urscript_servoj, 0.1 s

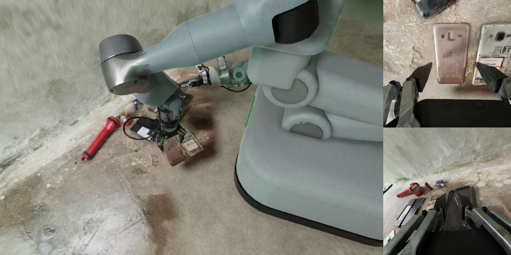R joints -78 63 -4 70 55 30 -7, 392 -184 68, 91 25 -33, 9 -89 -44, 21. L joints -6 -67 106 -87 -115 25 -30, 307 122 28, 0 0 -100, -64 -77 0, 82. Camera 3 780 1019, 20 -61 -77, -95 -32 0
servoj([-1.3685, 1.1040, -0.0643, 1.2287, 0.9529, 0.5242, -0.1289]) # right
rq_move(201) # right
servoj([-0.1121, -1.1665, 1.8545, -1.5147, -2.0149, 0.4350, -0.5242]) # left
rq_move(49) # left

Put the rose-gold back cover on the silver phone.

rq_move(199) # right
servoj([-0.1172, -1.1657, 1.8613, -1.5114, -2.0133, 0.4352, -0.5165]) # left
rq_move(47) # left
